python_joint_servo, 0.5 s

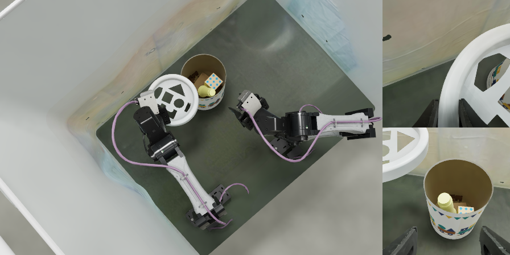R joints 53 58 73 -54 35 24, 237 -75 355, 84 16 -52, 20 -98 3, 51. L joints -6 92 100 -55 9 11, 421 159 329, 65 -23 -72, -34 -94 -1, 16. Camera 182 172 1480, 8 -7 -99, -64 -77 0
right.servo_j([0.917, 1.017, 1.269, -0.943, 0.607, 0.413])
right.gripper.move(0.051)
left.servo_j([-0.107, 1.600, 1.739, -0.956, 0.165, 0.185])
left.gripper.move(0.016)

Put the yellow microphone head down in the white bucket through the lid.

right.servo_j([0.911, 1.010, 1.287, -0.960, 0.623, 0.428])
right.gripper.move(0.052)
left.servo_j([-0.254, 1.663, 1.763, -0.898, 0.276, 0.294])
left.gripper.move(0.000)
